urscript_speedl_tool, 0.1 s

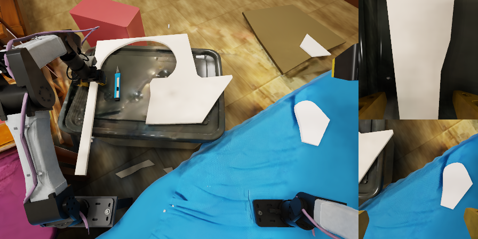R 365 245 220, -2 88 47, 100 2 1, 94. L -392 597 454, -1 100 10, 99 0 11, 66. Camera 1059, 0 91 41, 100 0 0

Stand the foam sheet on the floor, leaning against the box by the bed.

speedl(in_tool([0.000, 0.000, 0.000, 0.00, 0.00, 0.00]), a=5) # right
rq_move(0) # right
speedl(in_tool([0.000, 0.002, -0.007, 0.00, 0.00, 0.00]), a=5) # left
rq_move(77) # left
